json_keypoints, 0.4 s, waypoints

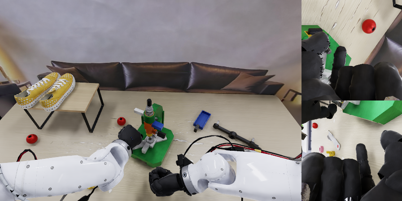R 342 -32 60, 68 21 -70, 30 -95 0, 29, tips -44 -127 196, -23 -160 196, -42 -128 96, -29 -131 86, -8 -124 83. L 467 86 66, 22 13 -97, 94 -30 18, 20, tips -12 140 197, -9 162 183, -28 134 93, -16 135 89, 2 128 78. Camera 83 -17 686, 72 1 -69, 1 -100 -1
{"right": {"points": [261.2, -57.6, 144.0, 334.9, -8.6, 59.4, 349.9, -55.5, 59.6], "thumb": [-44.1, -127.0, 196.0], "index": [-23.4, -159.8, 195.9], "middle": [-42.2, -128.0, 96.2], "ring": [-28.7, -131.2, 86.3], "little": [-8.1, -123.9, 83.5]}, "left": {"points": [440.7, 71.5, 181.9, 486.3, 80.5, 69.5, 448.6, 92.5, 62.3], "thumb": [-11.5, 140.2, 197.4], "index": [-8.6, 161.9, 183.2], "middle": [-28.4, 133.9, 92.9], "ring": [-15.9, 135.1, 89.2], "little": [2.2, 127.8, 77.7]}}

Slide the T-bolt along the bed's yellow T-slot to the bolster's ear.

{"right": {"points": [261.4, -57.7, 144.2, 334.7, -7.4, 59.5, 350.5, -56.8, 59.7], "thumb": [-43.7, -127.3, 195.9], "index": [-23.1, -159.5, 195.7], "ring": [-28.8, -131.3, 86.2]}, "left": {"points": [437.3, 69.7, 179.8, 483.9, 77.8, 67.4, 442.5, 91.2, 59.8], "thumb": [-11.3, 140.3, 197.3], "index": [-8.4, 161.4, 182.9], "ring": [-16.0, 135.2, 89.2]}}
